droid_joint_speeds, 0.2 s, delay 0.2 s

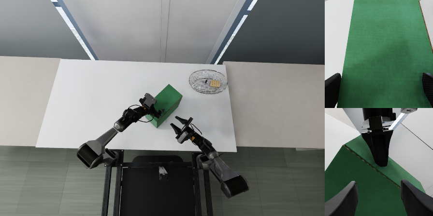R joints 23 61 -9 -41 -50 -14, 216 -94 231, 63 78 -8, 62 -43 66, 52. L joints -40 84 -61 -17 25 11, 317 21 225, 51 -52 -68, -67 -74 7, 99. Camera 0 0 1108, 32 -2 -95, 3 -100 3

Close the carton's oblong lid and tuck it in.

[-0.02, 0.01, -0.01, -0.03, -0.01, 0.01, 0.47, 0.13, -0.07, -0.29, 0.02, 0.37, 0.02, 0.02]
